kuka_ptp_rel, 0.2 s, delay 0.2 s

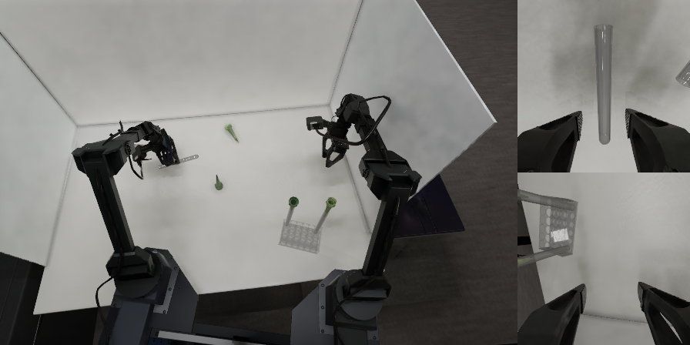R joints 3 33 -18 12 98 -86, 415 -225 179, -43 20 -88, 90 3 -43, 51. L joints 12 34 8 -22 46 -90, 455 329 43, 11 -24 -96, 91 42 -1, 41. Camera -107 -23 990, 48 3 -87, 9 -100 2

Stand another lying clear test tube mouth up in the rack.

R: GRIP(51.7)
L: PTP_REL {A1 0.04, A2 0.00, A3 -0.09, A4 0.02, A5 0.06, A6 0.00}
L: GRIP(41.9)
